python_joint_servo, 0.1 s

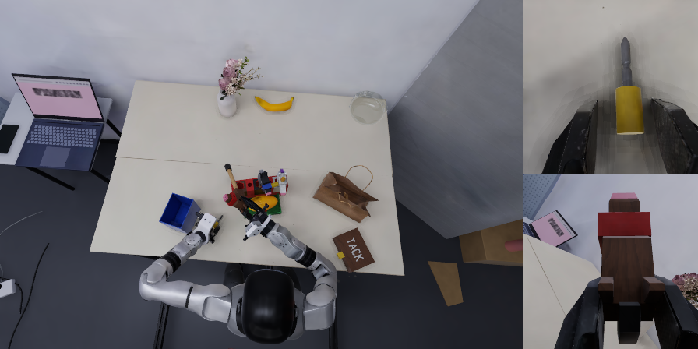R joints -40 -20 46 -17 -5 12 -2, 305 106 221, 57 79 22, 53 -55 65, 26. L joints -33 91 -70 -15 -79 4 2, 262 214 13, 57 -31 -76, -46 -89 2, 33. Camera 66 27 1124, 35 2 -93, 8 -100 1
right.servo_j([-0.691, -0.347, 0.809, -0.301, -0.093, 0.209, -0.042])
right.gripper.move(0.026)
left.servo_j([-0.582, 1.594, -1.229, -0.265, -1.381, 0.078, 0.026])
left.gripper.move(0.033)

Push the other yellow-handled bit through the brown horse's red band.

right.gripper.move(0.000)
left.gripper.move(0.000)
